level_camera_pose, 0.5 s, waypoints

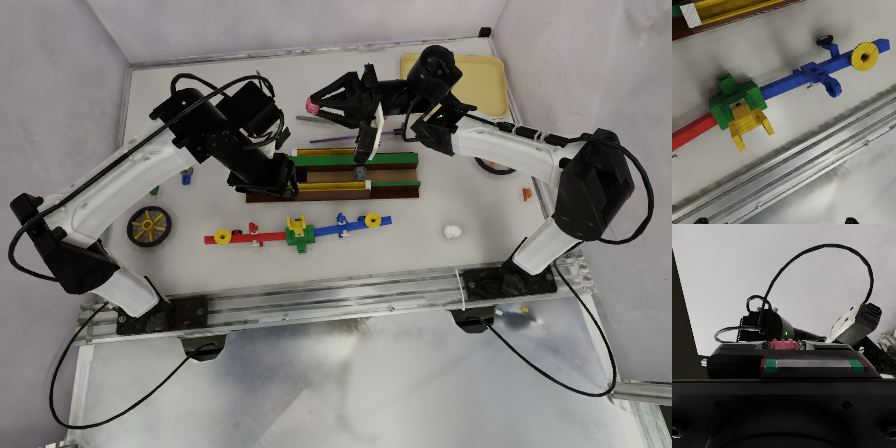R -37 497 399, -97 -14 -21, -16 99 5, 25. L -113 640 313, 36 93 -2, 90 -35 -24, 59. Camera 885, -1 93 36, 100 2 0
R491624350403486479484599505025 L472660328536593498590465476059

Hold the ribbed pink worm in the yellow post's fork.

R496620338409476466466590527019 L474648331553585504576454454055
